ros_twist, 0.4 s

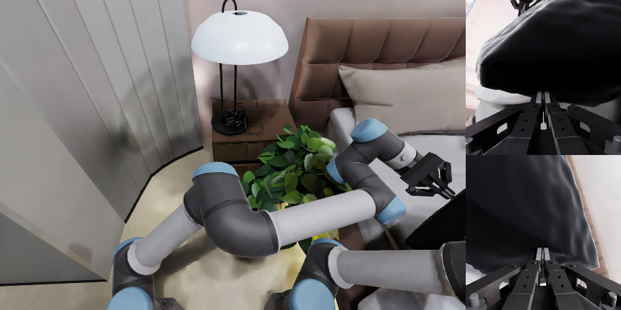R -42 -868 668, 97 -5 -25, 21 -40 89, 1. L 211 -631 665, -46 -78 -42, -31 59 -75, 1. Camera -105 -23 1187, 68 -3 -73, -4 -100 0

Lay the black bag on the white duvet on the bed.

right_twist: {linear: {x: -0.047, y: -0.030, z: -0.014}, angular: {x: 0.00, y: -0.01, z: -0.04}}
right_gripper: {position: 0.000}
left_twist: {linear: {x: -0.035, y: -0.043, z: -0.013}, angular: {x: 0.00, y: -0.01, z: -0.07}}
left_gripper: {position: 0.000}
